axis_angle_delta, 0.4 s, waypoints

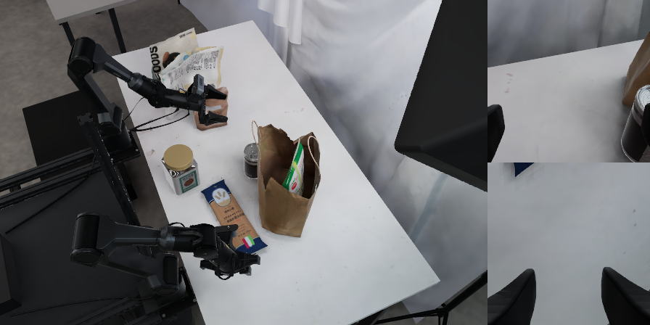R 185 -361 135, 35 -13 -93, 82 -44 37, 45. L 356 163 203, 88 -35 -31, -36 -93 0, 99. Camera 23 -745 1217, 24 53 -81, 91 -41 0

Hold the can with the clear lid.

right position: 0.0 0.0 0.0; gripper: 4.5
left position: 1.6 -12.4 -4.4; rotation: 0.03 0.03 -1.00 19.7; gripper: 10.0
